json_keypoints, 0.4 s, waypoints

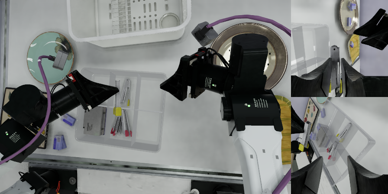R 351 -152 178, 31 86 -41, 41 -51 -76, 44. L 328 1 187, 53 -71 -45, -7 -57 82, 16. Camera 298 -197 707, 2 20 -98, 1 -98 -20
{"right": {"points": [313.8, -255.5, 227.1, 337.7, -136.0, 202.6, 364.3, -168.6, 154.0]}, "left": {"points": [263.3, 87.2, 240.9, 326.2, -9.0, 201.8, 328.8, 11.7, 172.0]}}

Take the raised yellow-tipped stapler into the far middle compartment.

{"right": {"points": [355.9, -325.1, 222.5, 354.5, -225.0, 147.3, 408.2, -266.5, 125.0]}, "left": {"points": [275.4, 53.3, 214.3, 334.8, 5.2, 121.3, 336.3, 24.2, 114.6]}}
